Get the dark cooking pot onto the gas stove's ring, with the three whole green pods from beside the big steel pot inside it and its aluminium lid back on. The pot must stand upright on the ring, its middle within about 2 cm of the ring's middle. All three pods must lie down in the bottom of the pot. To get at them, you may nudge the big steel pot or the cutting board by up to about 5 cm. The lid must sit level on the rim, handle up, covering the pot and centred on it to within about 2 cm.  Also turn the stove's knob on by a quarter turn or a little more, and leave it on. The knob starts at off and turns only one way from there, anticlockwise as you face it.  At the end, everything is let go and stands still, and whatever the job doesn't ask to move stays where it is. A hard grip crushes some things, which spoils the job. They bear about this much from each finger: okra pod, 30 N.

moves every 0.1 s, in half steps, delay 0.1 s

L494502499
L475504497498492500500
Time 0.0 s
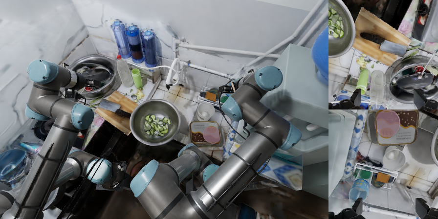C560 R583665368503588547400500507088 L407662378503587550400501504087

L449510494494484501500
L416516488490474501500
L381524481484464502500
L349530467480454501500
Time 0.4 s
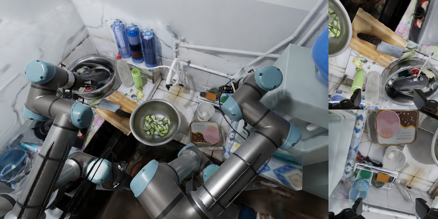C560 R583665368503588547400500507088 L400664377499588548400501496087

L318536450478444499500
L297540429473436497500
L280544403471430494500
L273548375471424492500
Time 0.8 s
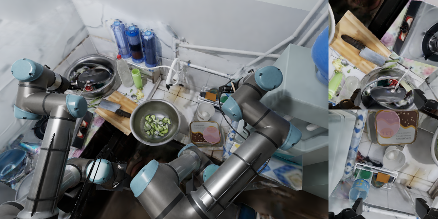C560 R583665368503588547400500507088 L378668371489592538404500473087

L326538397477440491500
L327538375478438489500
L332540354478434487500
L327544324476426483500
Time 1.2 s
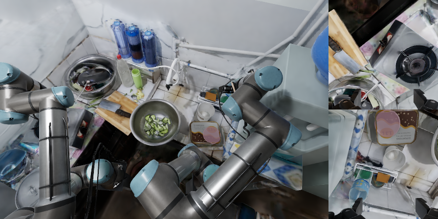C560 R583665368503588547400500507088 L355673357484596524415499448087

L365536354482442486500
L372536335482438482500
L383536321483438480500
L390538300485432478500
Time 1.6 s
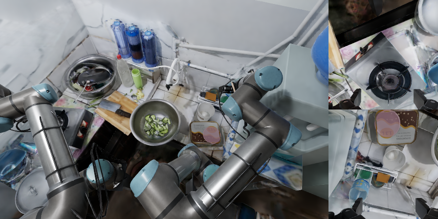C560 R583665368503588547400500507088 L335678334486599511434499424087

L401538287485430476500
L419536288489432477500
L437534302491438477500
L456530326494446481500
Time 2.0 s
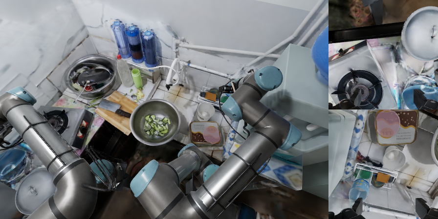C560 R583665368503588547400500507088 L325682312493600503455500410087

L470524357496458482500
L481518396497470488500
L490512433497480492500
L493506463499488496500
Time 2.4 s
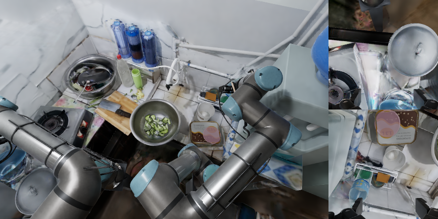C560 R583665368503588547400500507088 L322684296499600501471500404087

L496504480500494498500
L497502492
L498502496
hold
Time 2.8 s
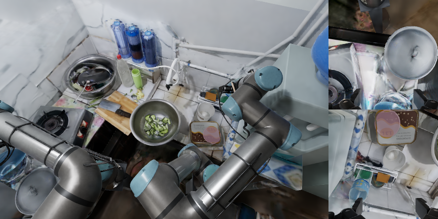C560 R583665368503588547400500507088 L322685293500600500474500404087

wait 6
L499506496500502500500
L498526484500508500500
L497556464500514500500
L498590440500524498500
L504622417500532498500
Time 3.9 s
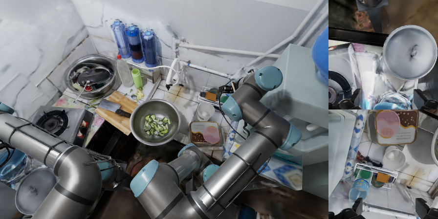C560 R583665368503588547400500507088 L321689291500600501470500405087

L511646398500538500500
L522662384500544500500
L535670379500546500500
L547666379500546500500
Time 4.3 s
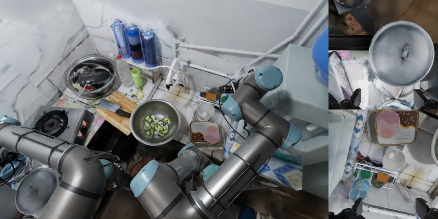C560 R583665368503588547400500507088 L322707279501600500455501411087

L554652388500542500500
L555628406500536500500
L546594430500526502500
L532560454500518502500
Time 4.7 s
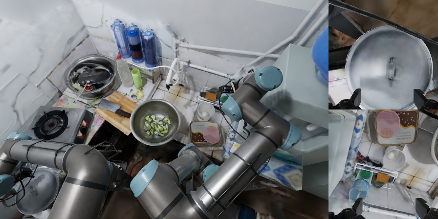C560 R583665368503588547400500507088 L328724266501600500440501420087

L521534473500510502500
L512516486
L507506493
L503502496
